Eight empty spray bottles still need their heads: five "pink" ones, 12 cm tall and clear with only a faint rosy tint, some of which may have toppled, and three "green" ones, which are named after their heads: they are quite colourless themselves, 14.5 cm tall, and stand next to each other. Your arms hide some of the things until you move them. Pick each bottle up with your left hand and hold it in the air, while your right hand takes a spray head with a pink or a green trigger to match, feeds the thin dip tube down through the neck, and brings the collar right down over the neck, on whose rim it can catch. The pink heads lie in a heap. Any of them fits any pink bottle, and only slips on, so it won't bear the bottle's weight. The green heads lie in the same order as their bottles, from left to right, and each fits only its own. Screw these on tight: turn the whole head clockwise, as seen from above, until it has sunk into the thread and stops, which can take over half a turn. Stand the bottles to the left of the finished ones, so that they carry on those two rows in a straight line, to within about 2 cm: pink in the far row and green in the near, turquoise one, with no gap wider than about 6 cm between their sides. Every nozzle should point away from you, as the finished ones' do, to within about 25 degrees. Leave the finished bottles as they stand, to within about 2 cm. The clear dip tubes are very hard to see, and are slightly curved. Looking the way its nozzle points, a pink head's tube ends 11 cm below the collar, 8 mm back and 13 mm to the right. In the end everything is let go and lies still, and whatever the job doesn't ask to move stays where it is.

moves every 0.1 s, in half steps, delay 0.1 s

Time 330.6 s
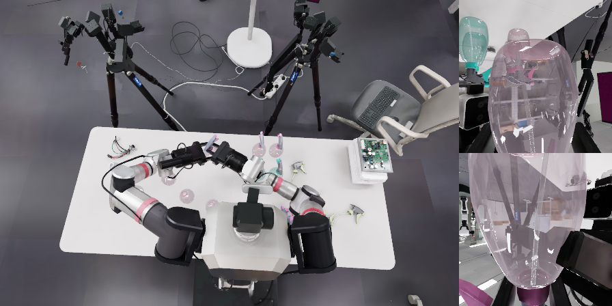C571 R472777354419523554445500417039e576757285 L475789354582542538458500591070e400715293

hold
hold
hold
R509498492
R519496487
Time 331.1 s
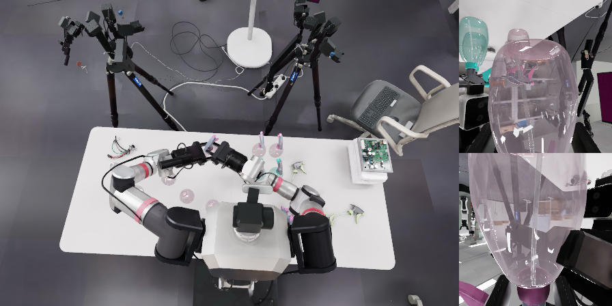C571 R472776353419523554445500417039e577757284 L475789354582542538458500591070e400715293

R518498491
R515496492
R516492490
R515494492
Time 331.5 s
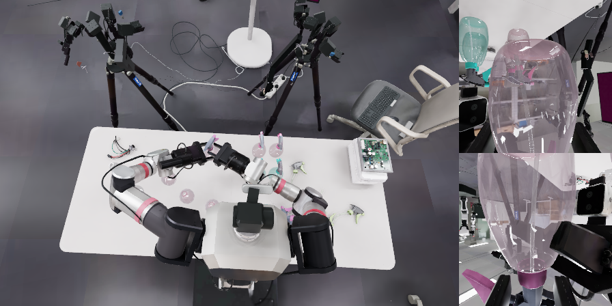C571 R476775351419523554445500417039e580757282 L475789354582542538458500591070e400715293

R515490492
R518484491
R518480489
R518480489
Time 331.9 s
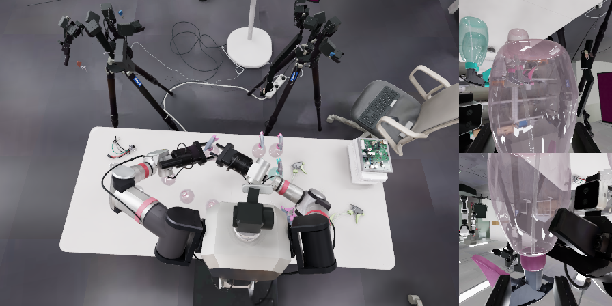C571 R479772349419523554445500417039e583757281 L475789354582542538458500591070e400715293

R518480489
R518478491
R511488493
R505496497
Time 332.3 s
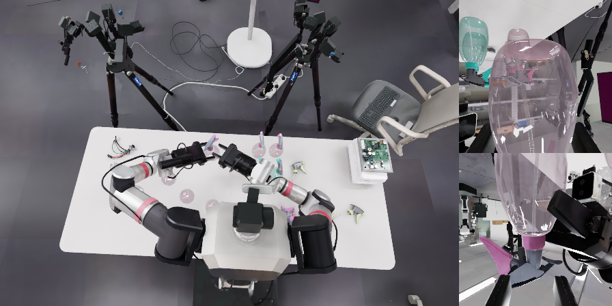C571 R481768348419523554445501417039e586757280 L475789354582542538458500591070e400715293

hold
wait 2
R500510494499498496500e502498501
R497530470496492486500e508494507
R495560437493482470500e519486512
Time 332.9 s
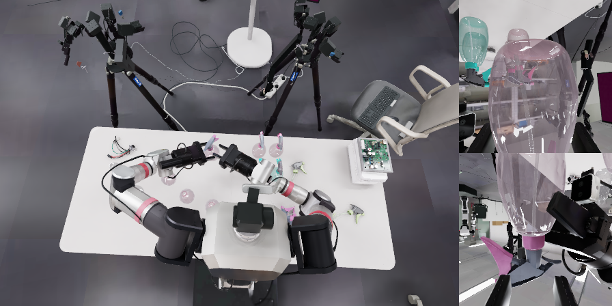C571 R482771345419528552447502416039e588756280 L475789354582542538458500591070e400715293

R505588407491474457500e527478519
R527610383490466446500e535470522
R558628365488460438500e541464522
R595634354485458428500e543460522
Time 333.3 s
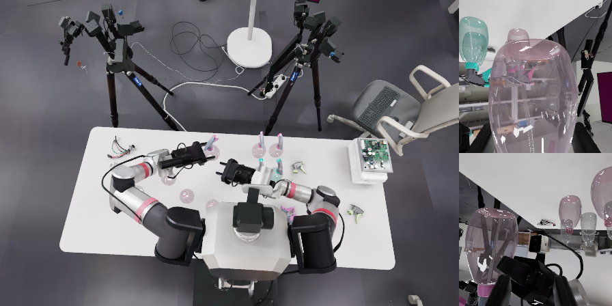C571 R487793322426561530470511405039e594750284 L475789354582542538458500591070e400715293

R635630348485458424500e544456520
R669612352483458423500e547452517
R693588362480458424500e544450512
R697558378480460431500e541452511
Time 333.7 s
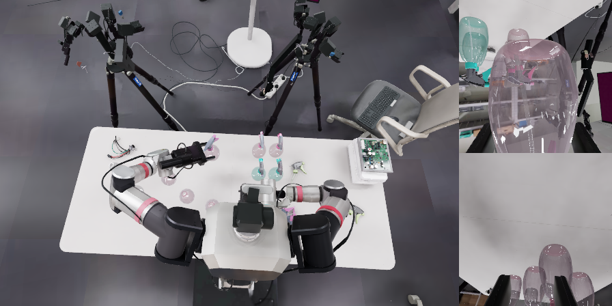C571 R521817292467594502506505400039e603741287 L475789354582542538458500591070e400715293

R687530394482466440500e536456507
R663508416483474448500e530462503
R625496439485480462500e520472502
R572494466490488478500e512484502
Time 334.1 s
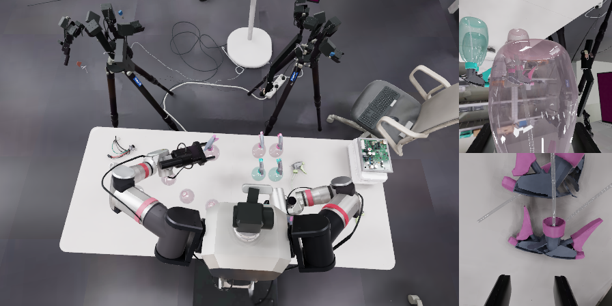C571 R554820273505599487524486404039e609734288 L475789354582542538458500591070e400715293

R527498488497496491500e504494501
R505500497
hold
hold
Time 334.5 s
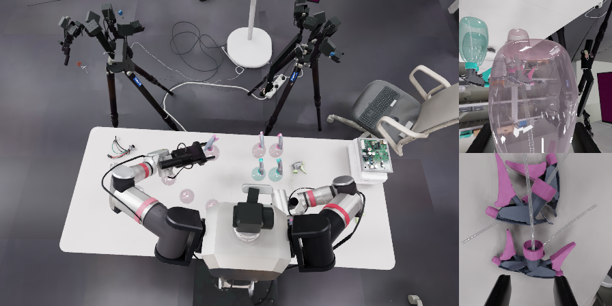C571 R558820272509599486525484405039e610732288 L475789354582542538458500591070e400715293

hold
L501500503e502502501
L508500507503500497490e505508504
L518498510504498493490e509514505
L527498513505496491490e512520508
L532500519506494489490e516526509
